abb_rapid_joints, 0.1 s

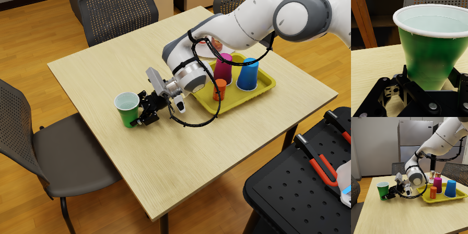R joints -1 67 24 -84 88 140 29, 672 379 29, 25 90 -36, 96 -26 0, 68. Camera 2 669 836, 53 -40 -75, -61 -79 -1
MoveAbsJ [-1.1,66.7,24.2,-84.2,88.3,140.2,29.1], vmax, fine, tool0;
g_MoveTo 68.1;

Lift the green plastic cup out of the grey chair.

MoveAbsJ [-1.6,63.5,24.2,-86.9,87.6,140.0,30.4], vmax, fine, tool0;
g_MoveTo 68.3;
